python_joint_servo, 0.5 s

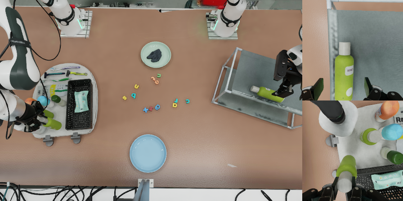R joints 4 30 -1 -84 3 114 96, 701 -468 222, 0 3 -100, -100 5 0, 27. L joints -14 1 22 -117 -1 119 117, 553 589 280, 0 -2 -100, -94 33 -1, 76. Camera 882 21 1035, -33 0 -95, 0 100 1
right.servo_j([0.075, 0.517, -0.016, -1.460, 0.046, 1.991, 1.670])
right.gripper.move(0.027)
left.servo_j([-0.242, 0.025, 0.381, -2.038, -0.016, 2.071, 2.039])
left.gripper.move(0.076)

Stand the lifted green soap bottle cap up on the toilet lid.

right.servo_j([0.076, 0.540, -0.017, -1.454, 0.024, 2.007, 1.634])
right.gripper.move(0.000)
left.servo_j([-0.242, 0.052, 0.388, -2.005, -0.007, 2.067, 2.069])
